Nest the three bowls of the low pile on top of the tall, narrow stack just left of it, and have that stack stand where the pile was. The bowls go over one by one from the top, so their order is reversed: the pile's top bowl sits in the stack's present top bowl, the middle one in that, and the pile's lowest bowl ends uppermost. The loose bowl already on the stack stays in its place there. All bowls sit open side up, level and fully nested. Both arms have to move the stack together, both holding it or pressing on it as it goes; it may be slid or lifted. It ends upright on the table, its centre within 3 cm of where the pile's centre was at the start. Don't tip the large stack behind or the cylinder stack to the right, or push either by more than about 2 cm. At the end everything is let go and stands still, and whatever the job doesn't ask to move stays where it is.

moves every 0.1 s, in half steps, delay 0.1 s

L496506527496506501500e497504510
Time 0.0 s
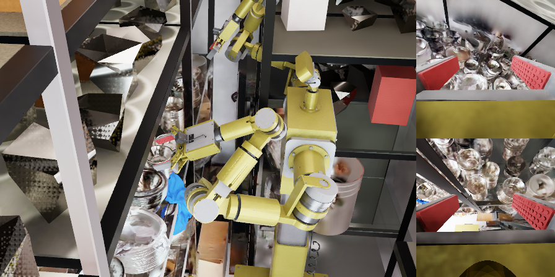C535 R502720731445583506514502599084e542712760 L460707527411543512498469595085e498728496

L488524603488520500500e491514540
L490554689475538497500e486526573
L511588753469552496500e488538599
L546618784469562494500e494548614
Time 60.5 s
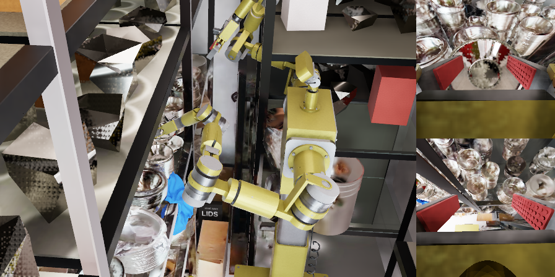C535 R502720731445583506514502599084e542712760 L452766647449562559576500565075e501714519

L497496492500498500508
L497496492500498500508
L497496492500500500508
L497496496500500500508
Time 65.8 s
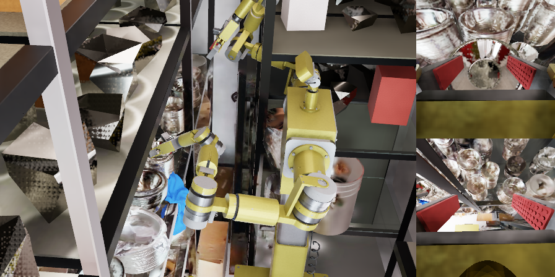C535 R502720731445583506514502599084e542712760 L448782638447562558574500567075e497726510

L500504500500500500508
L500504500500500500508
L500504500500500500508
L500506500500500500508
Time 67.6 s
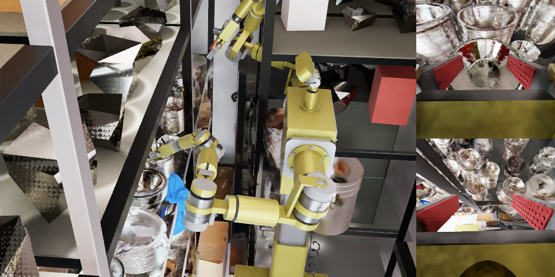C535 R502720731445583506514502599084e542712760 L448785638447561558574501567075e497727510

L500502500500500500508
L500500500500500500470
L500500500500500500470
L502502500500500500475
L500500500500500500494
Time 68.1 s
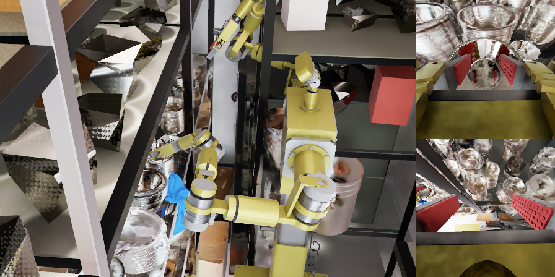C535 R502720731445583506514502599084e542712760 L448785638447561558574501567038e497728510

L500500500500500500506
hold
hold
hold
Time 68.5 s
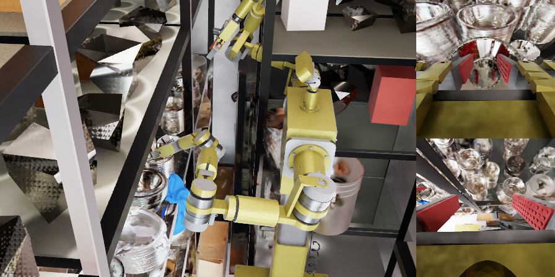C535 R502720731445583506514502599084e542712760 L448785638447561558574501567043e497727510

hold
L500488500
L500476500
L503456510
L508442517500502500500
L522434543500508500500
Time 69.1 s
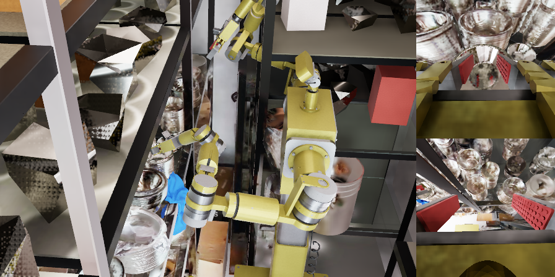C535 R502720731445583506514502599084e542712760 L449777639448562559575500566043e498722513

L533434566500512500500
L531448560500512500500
L523462545500510500500
L511482523
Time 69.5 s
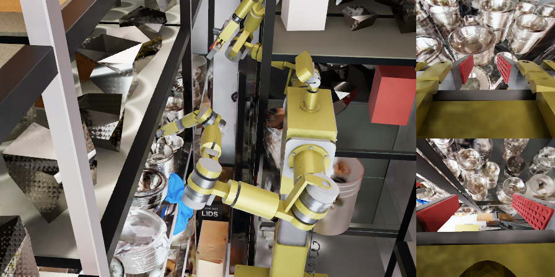C535 R502720731445583506514502599084e542712760 L455767651453562563580500560043e500715519

L503494506
hold
hold
L500510512e499506510
L496534541500502498500e499520538
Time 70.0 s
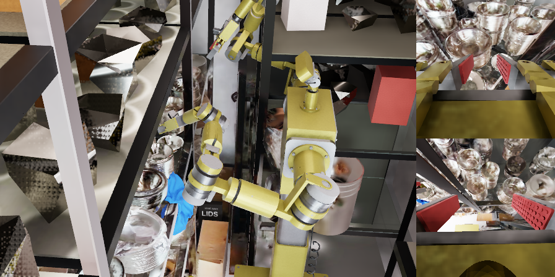C535 R502720731445583506514502599084e542712760 L456766653453562563581500559043e501715524

L494562574499506496500e502536570
L499582597498506498500e507550594
L507592610498506498500e517558609
L520588614500508500500e527560607
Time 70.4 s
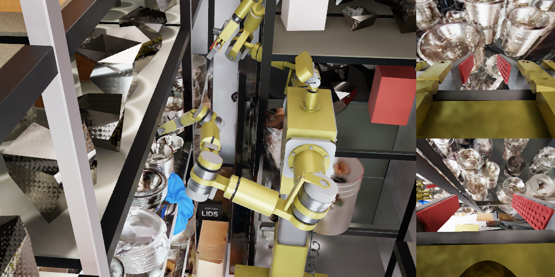C535 R502720731445583506514502599084e542712760 L455781673457563565583500556043e503724539

L526574601500508502500e533556594
L527556581500508502500e533546574
L519532550e522528543
L508512517e508510517
